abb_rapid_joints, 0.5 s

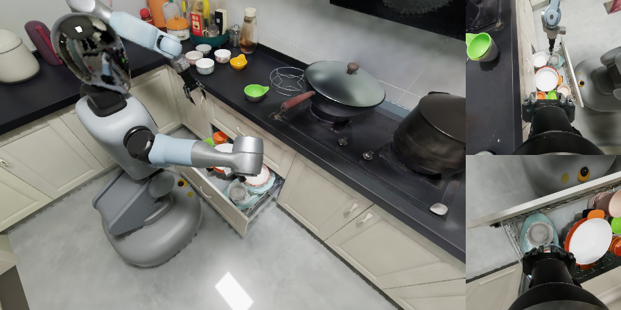R joints -126 -32 49 108 -30 9 -22, 364 -318 276, 15 12 -98, 31 94 17, 20. L joints 87 57 -68 -115 -75 24 39, 410 49 622, 17 -34 -93, -96 15 -23, 66. Camera -108 -725 1334, 43 43 -79, 72 -70 1
T_ROB_R: MoveAbsJ [-126.1,-32.3,49.0,108.5,-29.7,9.4,-21.9], vmax, fine, tool0;
T_ROB_R: g_MoveTo 20.0;
T_ROB_L: MoveAbsJ [87.0,56.7,-68.3,-114.6,-75.3,24.2,39.3], vmax, fine, tool0;
T_ROB_L: g_MoveTo 65.6;

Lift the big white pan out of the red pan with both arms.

T_ROB_R: MoveAbsJ [-127.1,-34.7,50.7,112.1,-30.4,2.8,-24.8], vmax, fine, tool0;
T_ROB_R: g_MoveTo 20.3;
T_ROB_L: MoveAbsJ [94.2,59.9,-67.2,-117.6,-76.6,21.7,30.3], vmax, fine, tool0;
T_ROB_L: g_MoveTo 66.2;
